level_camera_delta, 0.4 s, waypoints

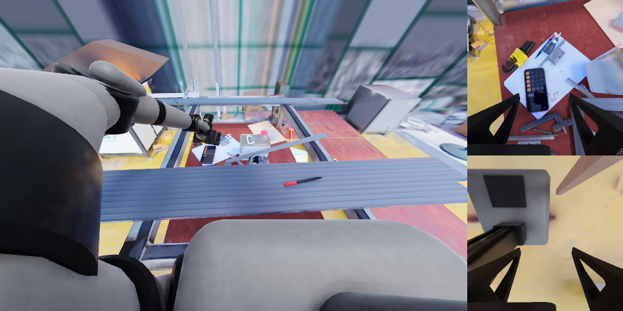R 275 900 -69, 0 100 6, 100 0 1, 89. L -124 451 551, 10 81 57, 98 1 -18, 88. Base. Camera 585, 0 72 70, 100 -1 0

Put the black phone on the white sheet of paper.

done
